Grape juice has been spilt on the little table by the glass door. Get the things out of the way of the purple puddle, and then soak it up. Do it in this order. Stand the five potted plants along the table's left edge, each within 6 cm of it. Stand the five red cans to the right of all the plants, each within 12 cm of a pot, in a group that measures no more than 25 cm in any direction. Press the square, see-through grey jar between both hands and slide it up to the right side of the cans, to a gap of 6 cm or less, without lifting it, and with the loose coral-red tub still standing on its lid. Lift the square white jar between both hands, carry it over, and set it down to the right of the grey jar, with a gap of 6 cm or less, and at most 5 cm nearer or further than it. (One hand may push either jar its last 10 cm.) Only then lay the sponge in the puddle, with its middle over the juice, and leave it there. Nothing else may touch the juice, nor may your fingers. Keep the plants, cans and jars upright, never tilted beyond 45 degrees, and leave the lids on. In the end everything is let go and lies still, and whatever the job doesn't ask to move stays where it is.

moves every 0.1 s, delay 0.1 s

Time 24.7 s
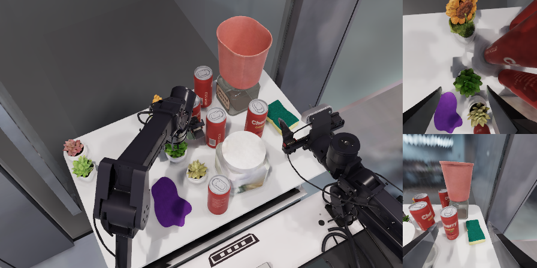C559 R561715398459511590590491542087 L481739391487594532592500539087

L503502501
hold
L498500500
L497499500
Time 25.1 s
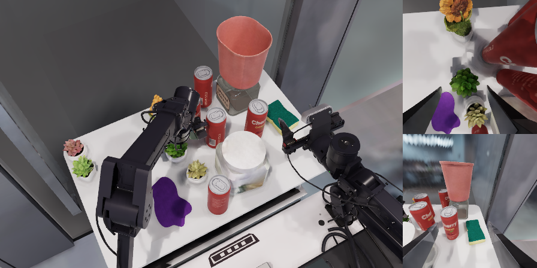C559 R561715398459511590590491542087 L483740391487594532592500539087

L497500500
L497500500
L497499500
L497499499
L497500499
L497500499
L497500500
L497500500
L497500499
L497500499
L497500500
L497500500
L497500499
L497499499
L497499500
L497500499
L497500499
L497500500
L497500500
L497499500
L497499500
L497500499
L497500499
L497500499
L497510500501499503500
L497519501502499503500
L498526503503499503500
L498525504504499503500
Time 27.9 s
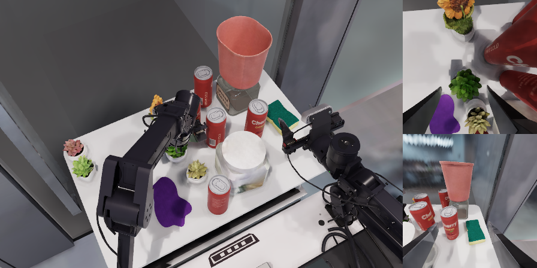C559 R561715398459511590590491542087 L482744391485593532592501539087

L498521504504500502500
L499514504503500502500
L499511504503500502500
L498510503502500502500
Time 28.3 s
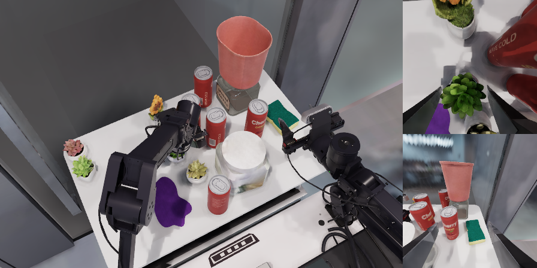C559 R561715398459511590590491542087 L482751392483592536592501540087

L498510502
L498509501502500502500
L498507501
L498507501
